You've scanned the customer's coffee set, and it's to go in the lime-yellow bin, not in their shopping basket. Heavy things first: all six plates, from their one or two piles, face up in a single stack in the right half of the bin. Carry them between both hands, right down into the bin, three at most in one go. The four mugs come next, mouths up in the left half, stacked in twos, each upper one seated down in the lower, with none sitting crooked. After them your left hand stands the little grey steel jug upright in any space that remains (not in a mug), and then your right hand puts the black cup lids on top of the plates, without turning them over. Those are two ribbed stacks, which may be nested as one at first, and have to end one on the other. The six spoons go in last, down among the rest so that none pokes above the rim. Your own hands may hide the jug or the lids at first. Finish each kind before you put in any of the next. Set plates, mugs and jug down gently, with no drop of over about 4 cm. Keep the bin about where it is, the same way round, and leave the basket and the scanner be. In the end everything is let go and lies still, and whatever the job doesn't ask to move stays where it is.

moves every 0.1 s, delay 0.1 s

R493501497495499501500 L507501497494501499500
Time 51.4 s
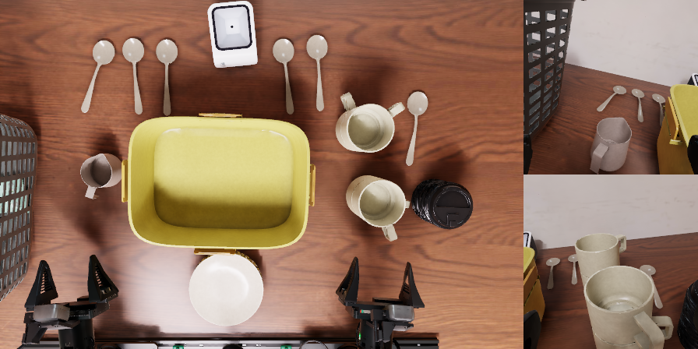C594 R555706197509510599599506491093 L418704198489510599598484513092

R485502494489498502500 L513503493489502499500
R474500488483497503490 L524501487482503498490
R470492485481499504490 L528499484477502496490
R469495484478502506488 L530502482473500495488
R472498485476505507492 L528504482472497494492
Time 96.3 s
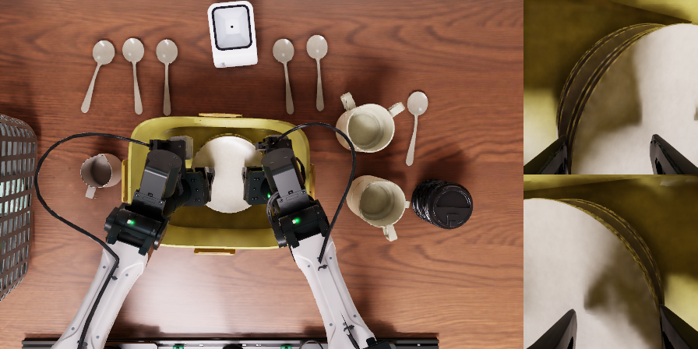C594 R498742233460587528591541502049 L473740233538588527591460502048

R498494501501498502500 L503499499
R497494501 L503500499
R497494500 L503500499
R497494500 L502500499
R497494500 L502500499
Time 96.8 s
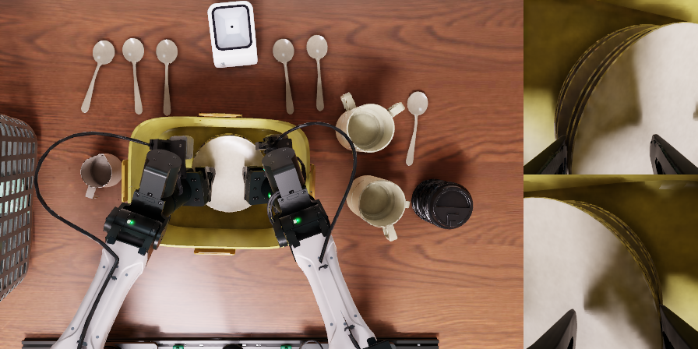C594 R498742234460587528591541503049 L474740233539588527591459502048

R497495500
R497495500
R497495500
R497495500
R497495500
R497496501
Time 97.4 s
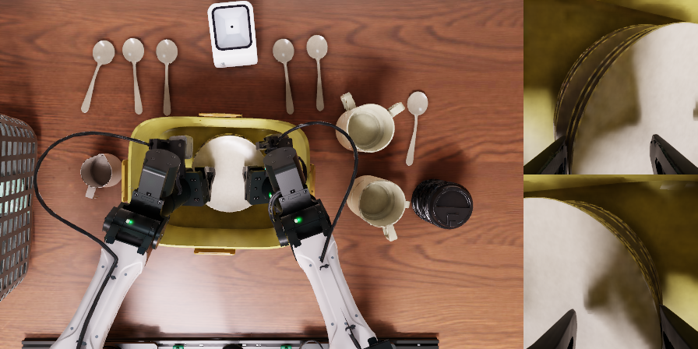C594 R498742234459587528591541504049 L474739233540588526591458502048

R497496501501500501518 L500501500500500500518
R497496501501500501518 L500501500500500500518
R500499501501500500509 L498501500500499501508
R504504500 L497502501
R504508499499501497500 L497502501
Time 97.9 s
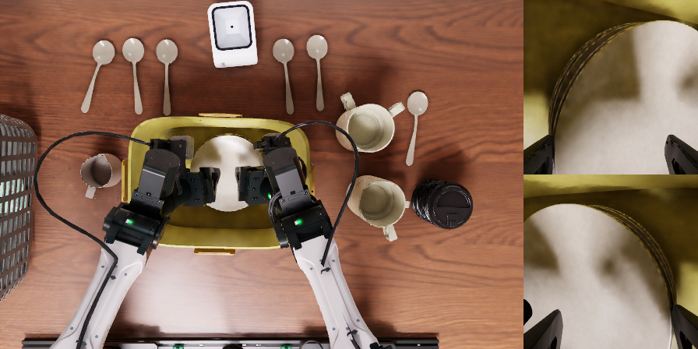C594 R497739234456585529589544506066 L474739233542587526590456501065

R504508499499501497500 L497502501
R517503502501505493500 L484497502501496506500
R530498504502508489500 L471492503502493510500
R528497504502508490500 L474492502502494509500
R522499502501506492500 L479489505504495507500
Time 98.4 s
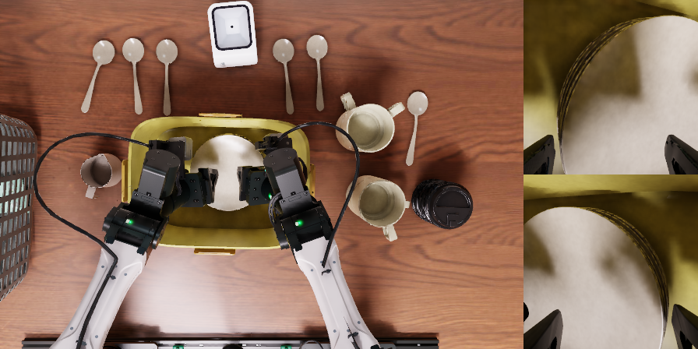C594 R498738234459586531591542505066 L472740232539589525591460503065

R519490501500505494500 L487496502504497503500
R517479498498504495500 L492505498504499501500
R512450501500503498500 L496509499505500500506
R507427506503502501500 L497511498504500500506
R506422507505501502500 L501513500504500500500
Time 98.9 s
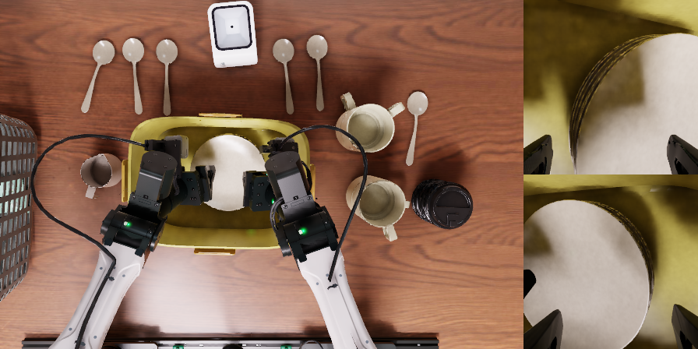C594 R501732232464589527593537502066 L471741234538587531592460502068

R508429505505501501500 L505520498
R522460494503500497500 L501522493
R536484487502499492500 L498522489496500503500
R557501480504498487490 L496517489496499503500
R572510475508496483490 L496513491496499503500
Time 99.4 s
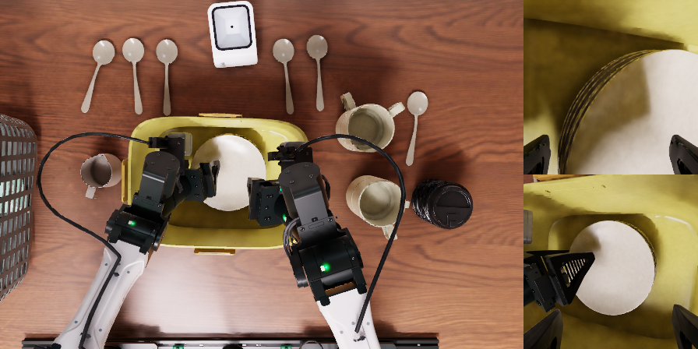C594 R505704231463586534592538506064 L473742237540584536591458498071

R582516472510494479487 L496513491496499503500
R585515473512492477492 L496513491496499503500
R581515474510491476489 L496512491497499503500
R576515475508491476493 L496508494498499502500
R557525482505492480495 L497504497
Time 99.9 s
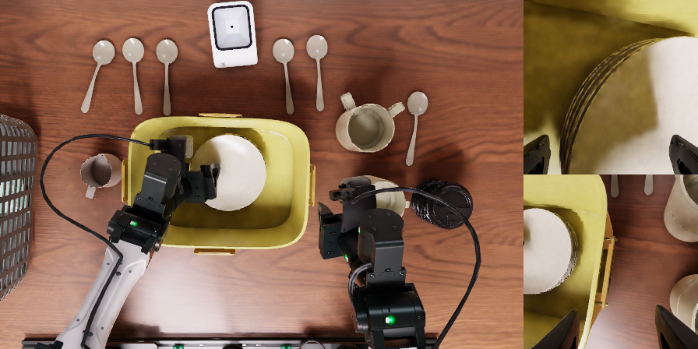C594 R535703221478585548597517515044 L473745235539585534591458499071

R541535487502493485500 L498501500
R523534490497495490500
R515527489495497493500
R510518493496499495500
R510517493495501497500
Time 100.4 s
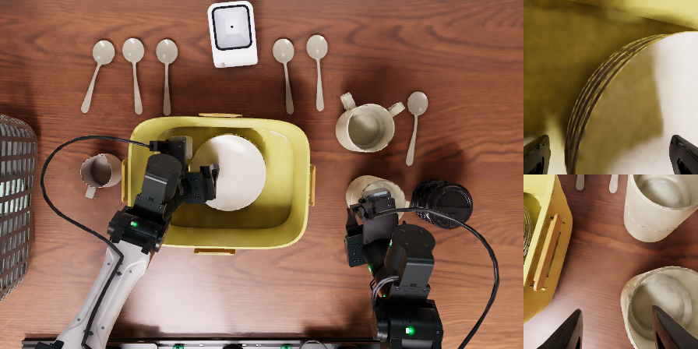C594 R545708219485583554597503524041 L473745235538586534591459500071

R510516492495502497500
R510515493495502498500
R507513494496502498500
R505509496497501498500
R503507497
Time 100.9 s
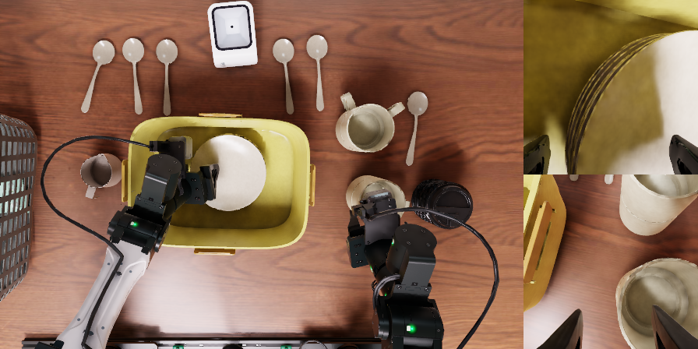C594 R547710218486584552597501523041 L472746235538586534591459500071

R502504499
R501503499
R500503499
R500503499
R500503499
R499503499
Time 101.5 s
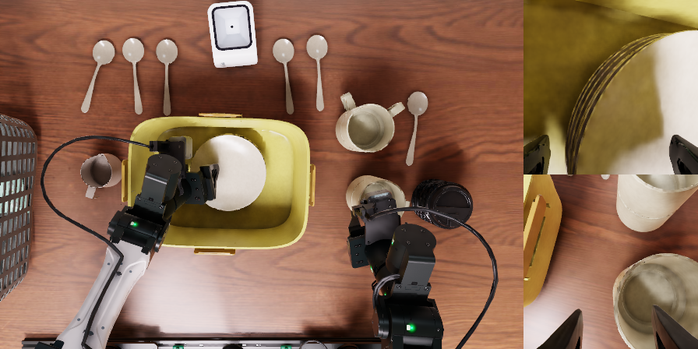C594 R548711217488585551597500523041 L472746235538586534591459500071

R499502500
hold
hold
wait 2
L500497499501497500500
L500494498502495500500
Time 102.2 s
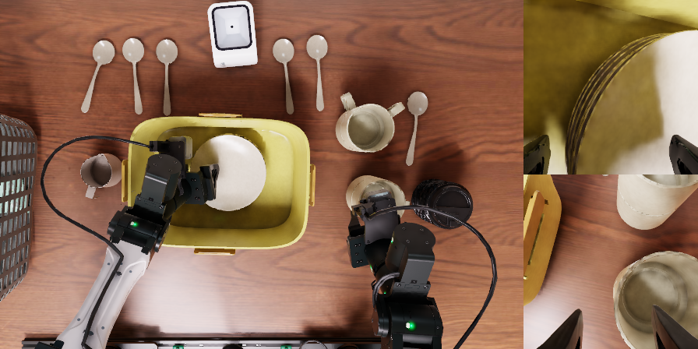C594 R548712217488585551597501523041 L472746235538586534591459500071

L502493496502493500500
L504488497503492499500
L505488496503491499500
L506489496503491499500
L514489502503493499500
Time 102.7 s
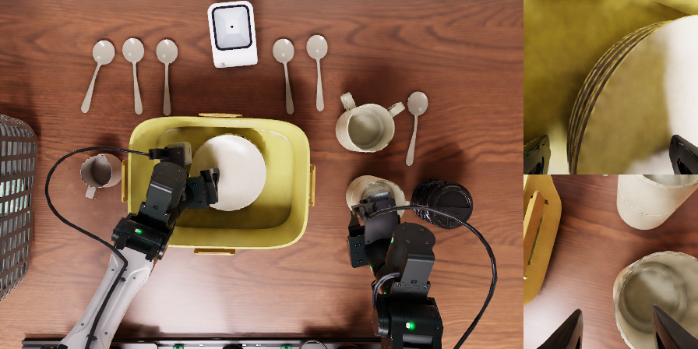C594 R548712217488585551597501523041 L473747232535586536591460508071

L522489507503496499500
L527489510503497499500
L530488513503498499500
L532490512502499498500
L534491509
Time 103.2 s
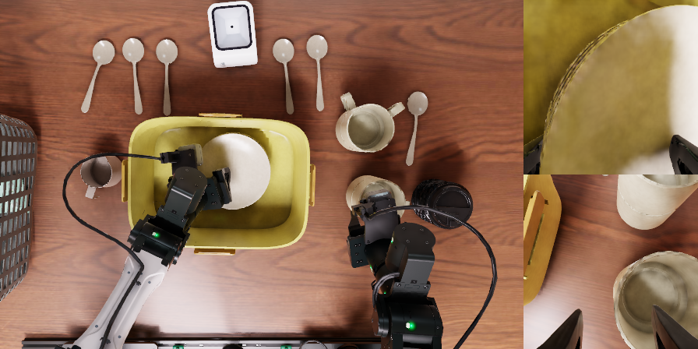C594 R548712217488585551597501523041 L478747232531587538591461513071

L535493507
L534494506501501498500
L526494505
L518494505
L512494504
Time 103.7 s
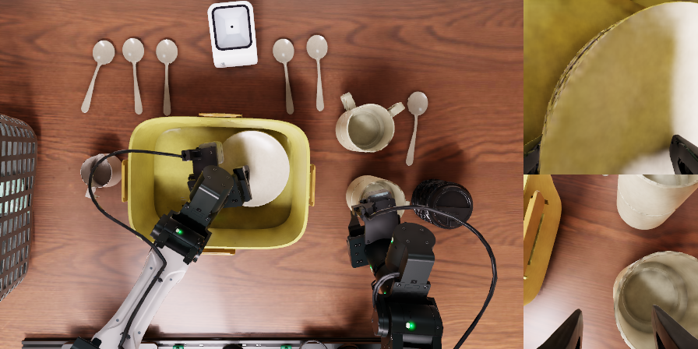C594 R548712217488585551597501523041 L488747233532587538591461513071

L510494504
L511494504
L510494504
L509494504
L507494503
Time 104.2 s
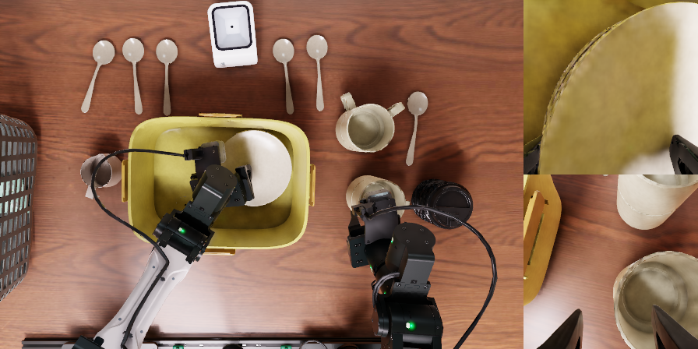C594 R548712217488585551597501523041 L489747233532587538591461513071

L504494503
L503494503
L503495503
L503495503
L503495502
L503495502
L502495502
L502496502
L502496501
L501497501
L501497501
L501497501
L501497501
L501497501
L501497501
L501497501
L501498501
L501498501
L500498501
hold
R500514503 L486497496500500499500
R500528507 L471495492500499498500
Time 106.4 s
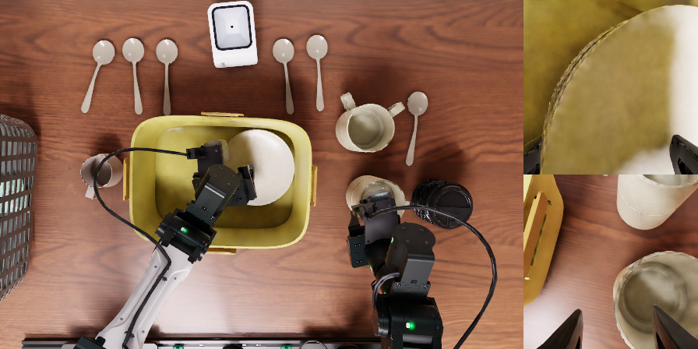C594 R548712217488585551597500523041 L490746234532587538591460512071

R500539504 L472472494501499498500
R500544497497501501500 L475452498501499499500
R500528495 L479440497499501504500
R499516494 L480433499498502508500
R499506497 L475446501496505512500
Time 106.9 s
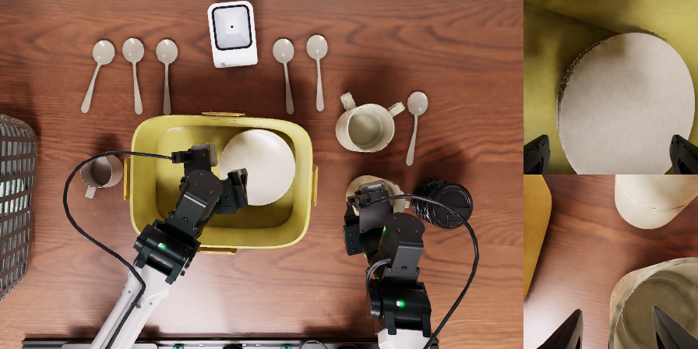C594 R548723220488585552597500523041 L487727232536585538590458510071

R500504498 L470461504495507514500
R500505497 L452478504492511517494
R500505497 L439487504490515519494
R500504497 L422501507488519522489
R500502499 L412510508487522523492
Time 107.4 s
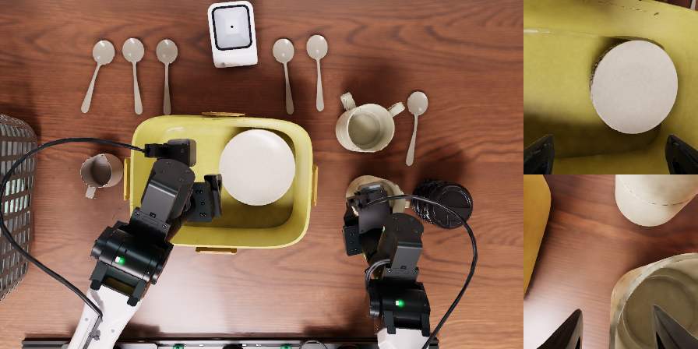C594 R548724219488585551597500523041 L474703232527592528596472500064

L406518508485525523488
L405521507485527522492
L405524506484528521489
L403526504482529520492
L410531502483529520490
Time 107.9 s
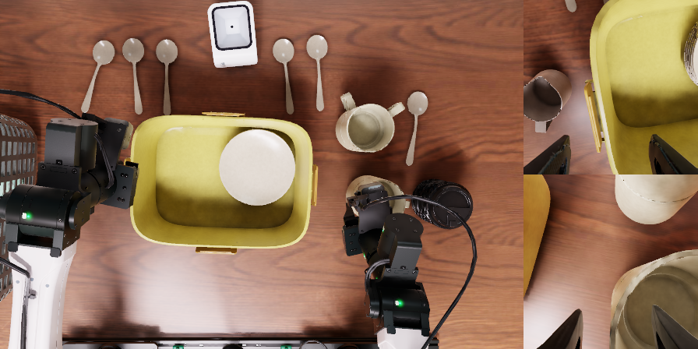C594 R548725219488585551598501522041 L440701236510599509597492477045

L416536501485528519494
L439546496482526517500
L457554492478523514500
L474563490477517511500
L482567489477512508500
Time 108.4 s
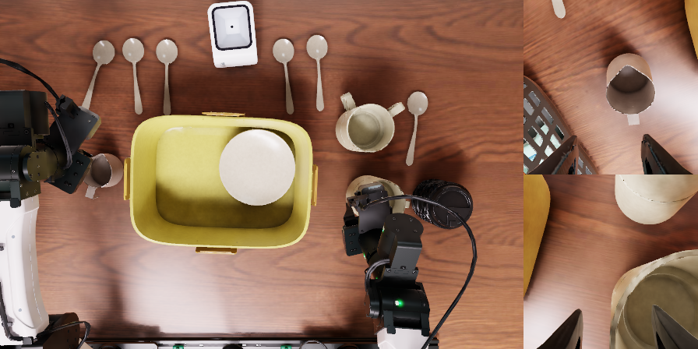C594 R548725219488585551598501522041 L418711241494600498586504448038

L485551486481507506500
L487538484484503505500
L488527484487501504500
L489523484488500504500
L489523484488500504500
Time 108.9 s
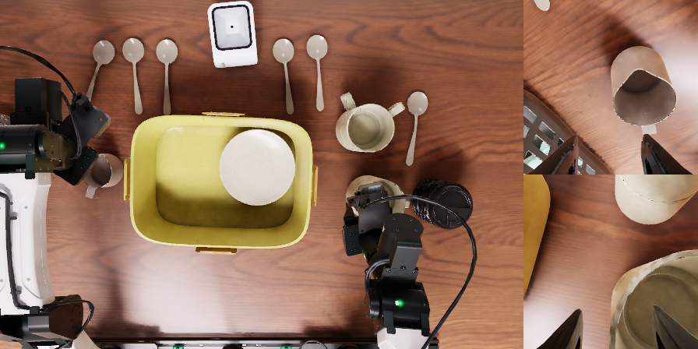C594 R548725219488585551598501522041 L416720241490599490581502442038

L489523484489500503500
L491521486490500503500
L495514491493500502500
L496505496497500501500
L497501497
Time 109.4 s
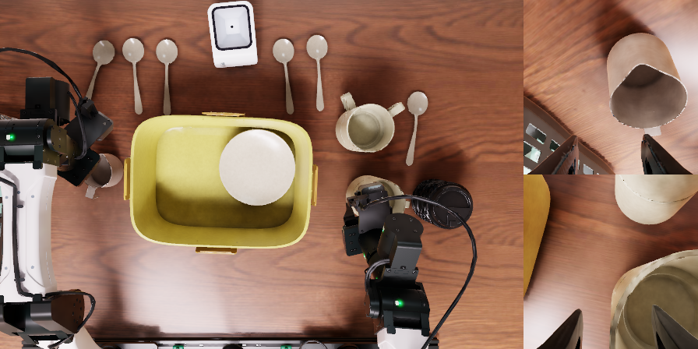C594 R548725219488585551598501522041 L415726238487597482580500441038

L498499498
L499498498
L499498499
L499498500
L499498500
L499498500
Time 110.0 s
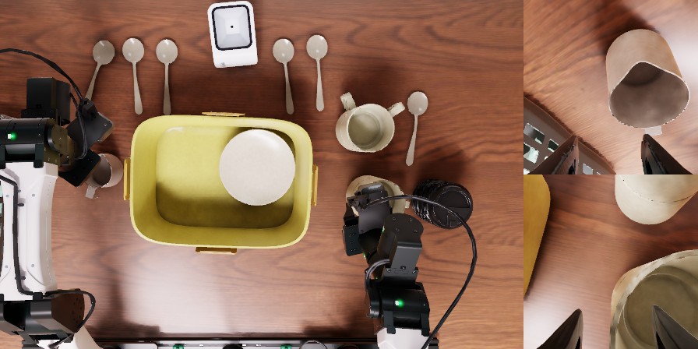C594 R548725219488585551598501522041 L414726238486597481580499440038

L500498500
L500498500
L501498500
L501498500
R500500500500499500460 L501498500
R500500500500500500460 L501498500
R499500500499499500484 L501498501
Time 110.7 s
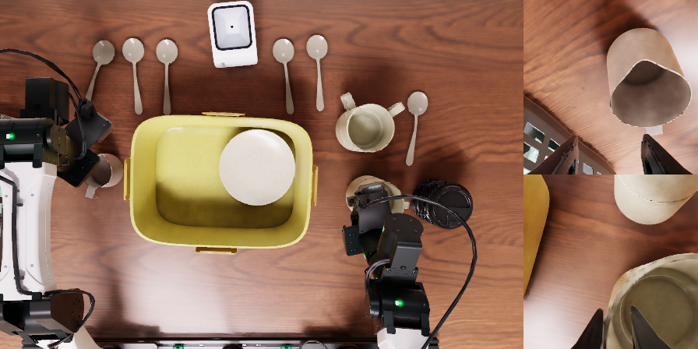C594 R548725219488585552598501522012 L414726237486597480580499441038

R499501499499499500492 L500498501
R500500499499500500492 L500498501
R500501499499500499492 L500498501
R500477503503500499492 L500498501
R501453507506500499492 L500498501
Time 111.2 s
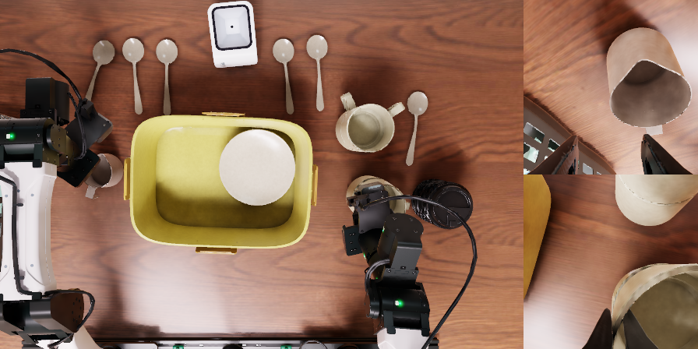C594 R548725219487585551598501522009 L414726237486597480580499441038

R499431509508499500492 L500498501
R498413513512498501492 L500498501
R492415514512497500492 L500498501
R486425514509496500492 L500498501
R470439515507496500492 L500498501
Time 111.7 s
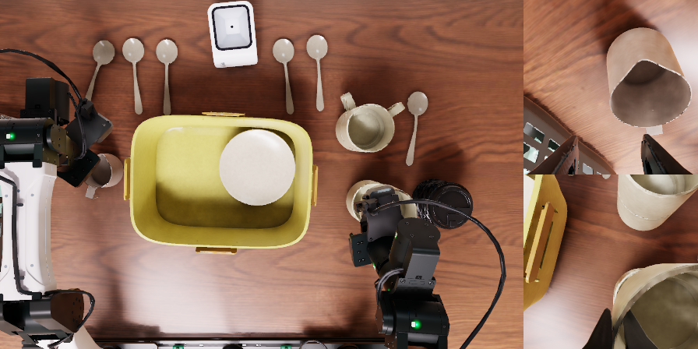C594 R547706218487587548597502523008 L414726237486597480580499441038

R457449518507496501492 L500498501
R439464521505498502492 L500498501
R430474522504501503492 L500498501
R424480524504503503492 L500498501
R424483524504504503493 L500498501
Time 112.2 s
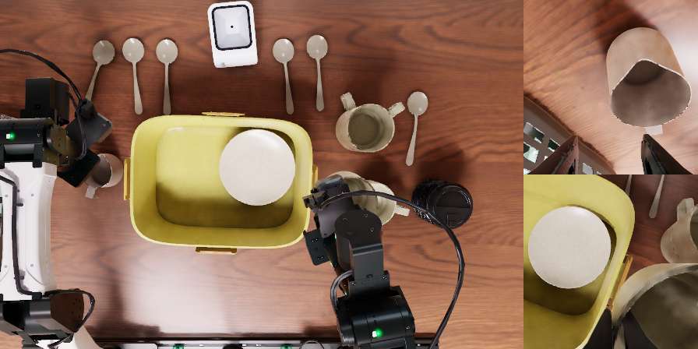C594 R527693223481586548594502534008 L414726237486597480580499441038

R425482525504505503493 L500498501
R424482525504506504493 L500498501
R424481525505505504493
R423482525505505504493
R425485525505504504493
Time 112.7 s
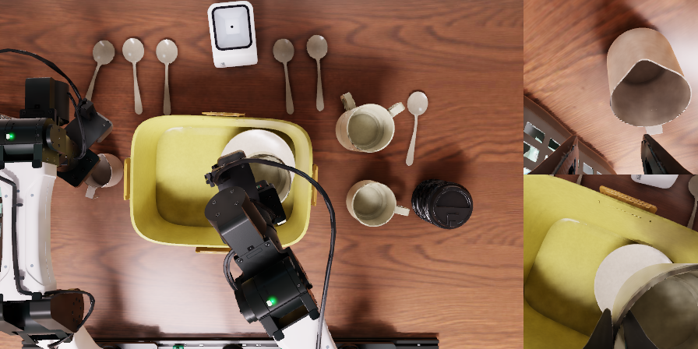C594 R488693232478587545593504538008 L414726238486597481580499441038

R426488525505504505493
R437499522505504505493
R446508520506503505493
R466523512505503504493
R479532508504502504493
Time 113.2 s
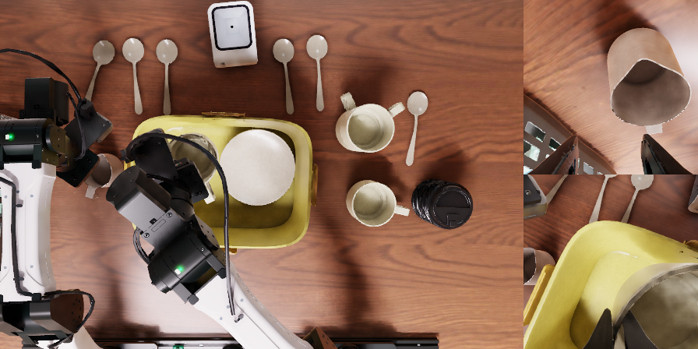C594 R462698239476586545592505539008 L414726238486597481580500441038

R492549502502502502493
R498560498500501502493
R501556498500501501493
R502549498500501500493
R500529502
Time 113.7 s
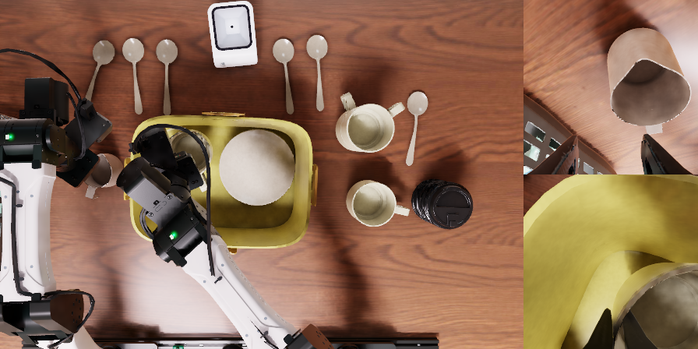C594 R457728241475586545592506538008 L414726238486597481580500441038

R502522503
R503516504501502500493
R502512505
R501506504
R502502504
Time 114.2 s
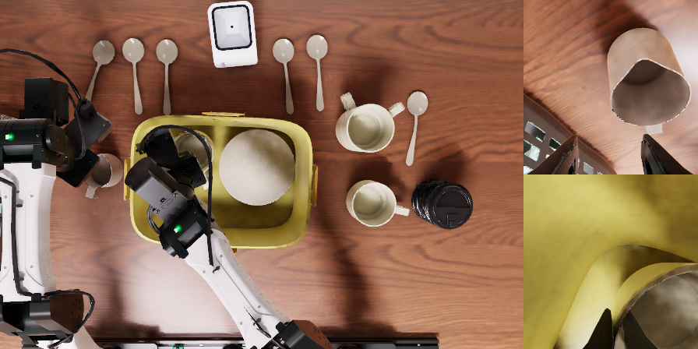C594 R457737241475586545592506538008 L414726238486597481580500441038

R501499504
R501498505
R501498504
R501498504
R501498504
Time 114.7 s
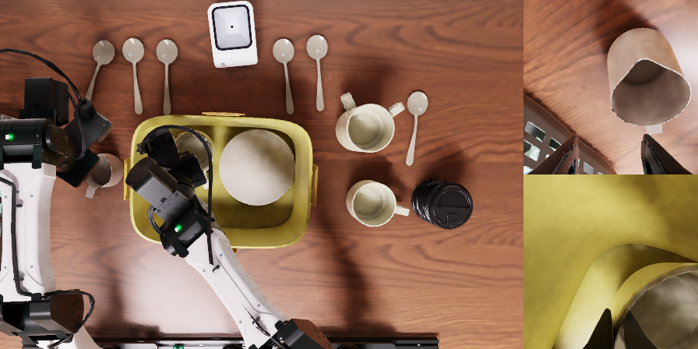C594 R457738241475586545592506538008 L414726238486597481580500441038

R502498503
R501498503
R502498503
R502499502
R501499502
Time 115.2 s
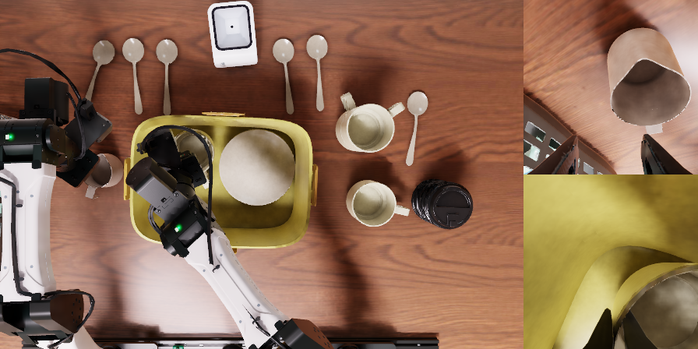C594 R457738242475585546592506538008 L414726238486597481580500441038

hold
hold
hold
hold
R499499500500500500520 L499502500
R499499500500500500520 L499503500
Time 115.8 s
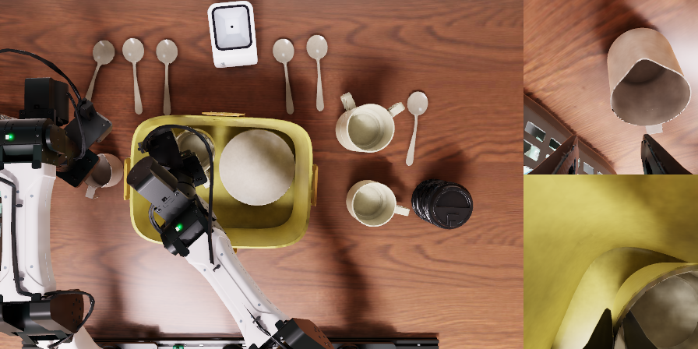C594 R457738242476585547593506537010 L414726238486597481580500441038

R496471504503500503514 L499503500
R492444508505500505500 L499503500
R492432507502504506500 L499503499
R493427507499508507500 L499503499
R505427506495516510500 L499503499
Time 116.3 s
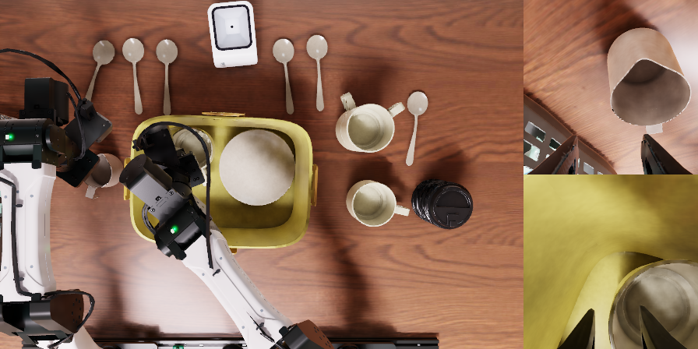C594 R457729242478586545593506535026 L414726238486597481580500440038

R514430508493523512500 L499503498
R529440507490529515500 L500503498
R538448505489532518500 L500503498
R549474498484533515500 L500502499
R555485493482534514500
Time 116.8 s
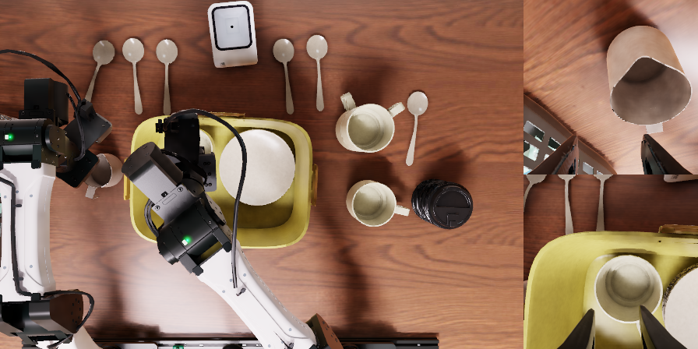C594 R469706245484590541599517502026 L414726237486597480580499441038

R558483492485534514505
R560479490487535514505
R562479490488535512505
R563483490488535511500
R562482493490535511500
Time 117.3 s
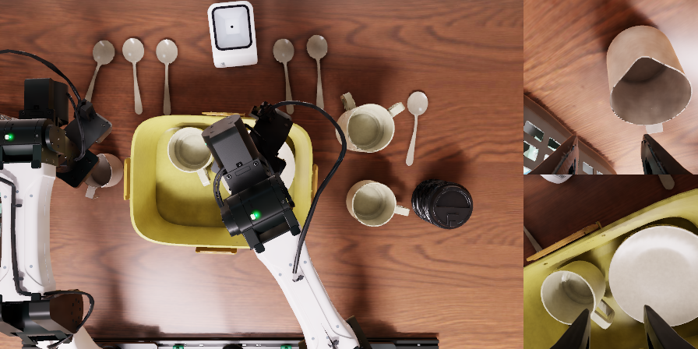C594 R497705245492596528585522452032 L414726237486597480580499441038

R561479496492536510500
R561487496491536508500
R560495497490536506500
R560498498491536504505
R561502498490536503505
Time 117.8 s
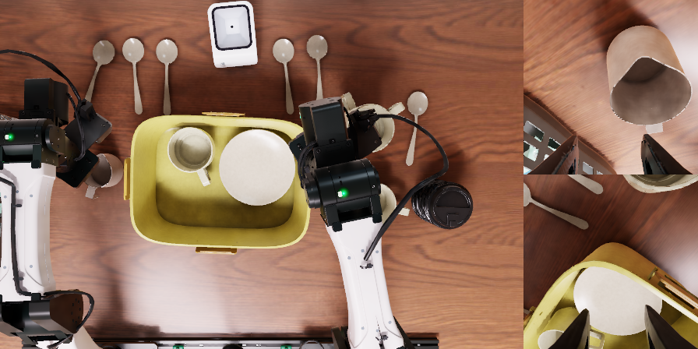C594 R524703245497598517554516417033 L414726237486597480580499441038

R558506498492535502500
R556508499495534501500
R539514499495526500500
R525522498493518500500
R509521498493509500500
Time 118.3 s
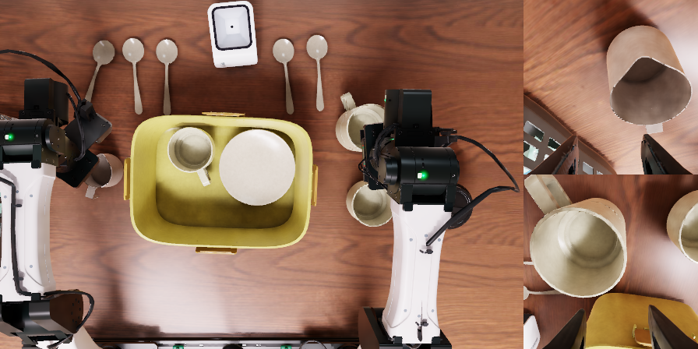C594 R550705246502600508508508401037 L414726237486597480580499441038

R501515496494504501500
R499507496496502500500
R499503496
R499503496
R499503496
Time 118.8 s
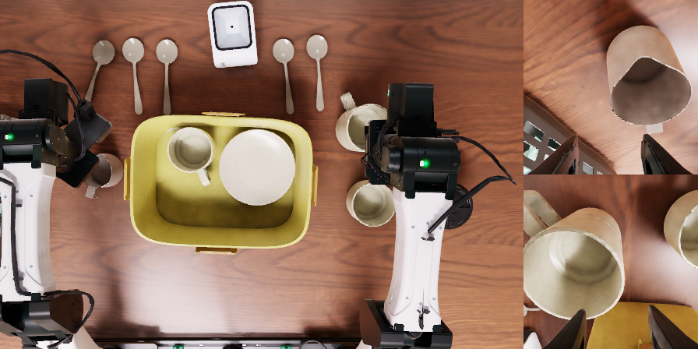C594 R552709246502600504502504400037 L414726237486597480580499441038

R499503497
R499503499
R499502499
hold
hold
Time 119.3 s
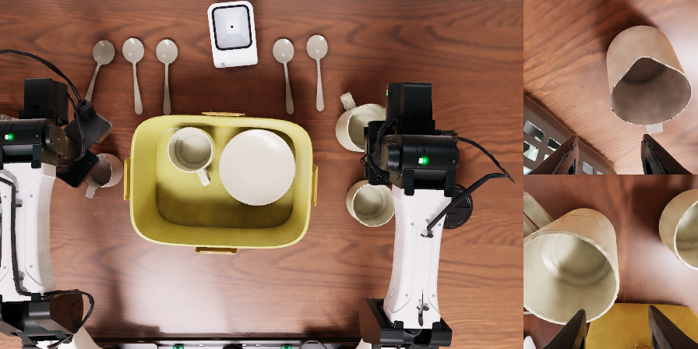C594 R552710245502600502502502400037 L414726237486597480580499441038

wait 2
R500503500
R500507500502500501500
R500522498500500501500
R500528496499500501500
R500521495
R500513496502500501500
